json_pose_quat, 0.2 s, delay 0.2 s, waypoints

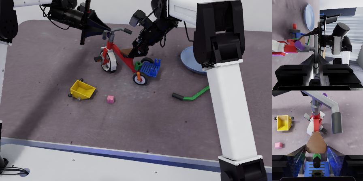R 452 12 102, 5 67 -74, 99 -14 -6, 50. L 447 99 183, -3 -96 -28, -1 -28 96, 10. Camera -250 -122 550, 74 13 -66, 17 -99 -1
{"right": {"position": [0.452, 0.012, 0.102], "rotation": [0.253, -0.711, -0.606, -0.252], "gripper": 0.050}, "left": {"position": [0.447, 0.099, 0.183], "rotation": [0.599, 0.800, -0.011, -0.009], "gripper": 0.010}}

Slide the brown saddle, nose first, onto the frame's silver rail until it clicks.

{"right": {"position": [0.451, 0.023, 0.103], "rotation": [0.261, -0.699, -0.612, -0.260], "gripper": 0.064}, "left": {"position": [0.444, 0.095, 0.184], "gripper": 0.024}}
